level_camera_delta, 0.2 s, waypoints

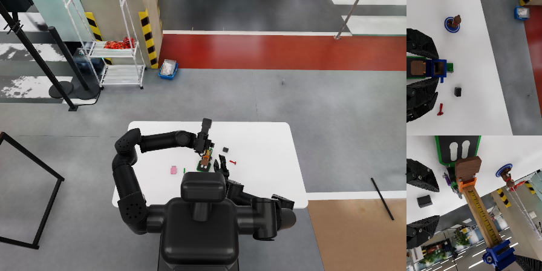R 106 1305 672, -12 23 97, 43 -87 26, 47. L 31 1154 686, 16 85 49, 96 -1 -29, 36. Camera 1384, 1 84 54, 100 -1 0

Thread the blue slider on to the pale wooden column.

R500500500500500500501 L500506500500500500464
